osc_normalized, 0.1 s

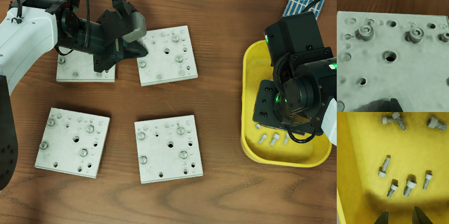R 329 -198 116, 15 -9 -98, -24 -97 5, 16. L 478 48 48, 6 -80 -60, -99 -13 7, 0. Camera 142 4 712, 30 -2 -95, 0 -100 2

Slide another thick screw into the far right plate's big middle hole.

[-0.019, -0.036, -0.062, 0.035, 0.078, -0.076, 0.69, 0.000, 0.000, 0.000, 0.000, 0.000, 0.000, 1.00]
